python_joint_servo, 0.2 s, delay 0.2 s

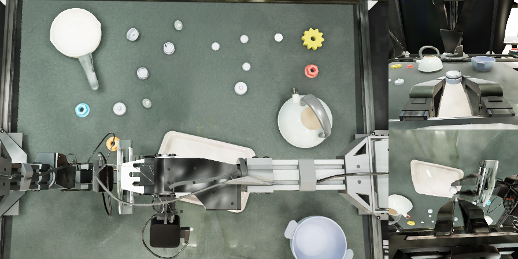R joints 1 33 -34 -1 89 -89, 5 43 154, 0 2 -100, 1 100 2, 3. L joints -2 27 59 -1 -90 1, 1 42 96, 1 -100 8, -100 -1 0, 24. Camera 7 17 856, 11 -3 -99, 0 -100 3
right.servo_j([0.010, 0.577, -0.585, -0.013, 1.553, -1.554])
right.gripper.move(0.003)
left.servo_j([-0.031, 0.476, 1.035, -0.019, -1.565, 0.017])
left.gripper.move(0.024)

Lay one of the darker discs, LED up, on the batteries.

right.servo_j([0.017, 0.577, -0.548, -0.010, 1.532, -1.554])
right.gripper.move(0.000)
left.gripper.move(0.015)
